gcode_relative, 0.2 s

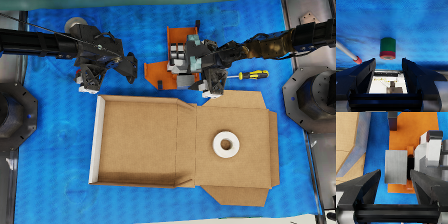R 74 -91 48, -2 56 -83, 100 2 -1, 43. L 118 239 41, 5 66 -75, -100 4 -3, 35. Camera -170 -7 771, 20 -1 -98, -6 -100 0

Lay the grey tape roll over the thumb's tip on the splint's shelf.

T1 G91 G1 X3.5 Y-7.1 Z12.4 A-0.2 B-0.1 C-1.1 S39.9
T2 G91 G1 X4.2 Y0.4 Z19.8 A-1.9 B0.6 C0.4 S35.8
